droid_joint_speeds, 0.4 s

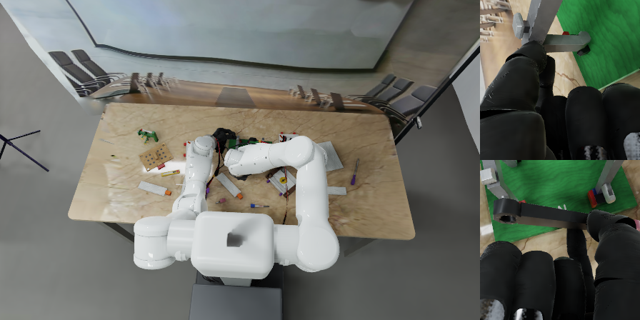R joints 4 -89 -43 -82 -74 -44 11, 457 -37 81, 49 -70 -52, 6 -57 82, 12, tips 13 -134 184, 14 -155 183, -3 -130 114, 11 -124 105, 25 -126 96. L joints 57 -99 -99 -49 36 16 -26, 626 36 87, 27 -96 -3, 62 19 -76, 0, tips 0 152 192, -7 147 178, -25 138 99, -4 131 97, 12 130 94. Camera -166 -34 1308, 47 3 -88, 5 -100 -1

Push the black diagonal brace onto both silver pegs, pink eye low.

[-0.01, -0.46, -0.38, 0.21, -0.07, -0.08, -0.05, 1.00, 0.000, 0.000, 0.000, 0.000, 0.000, 0.000, 0.000, 0.000, 0.000, 0.000, 0.000, 0.000, 0.000, 0.000, 0.000, 0.00, 0.00, 0.00, 0.00, 0.00, 0.00, 0.00, 1.00, 0.000, 0.000, 0.000, 0.000, 0.000, 0.000, 0.000, 0.000, 0.000, 0.000, 0.000, 0.000, 0.000, 0.000, 0.000]
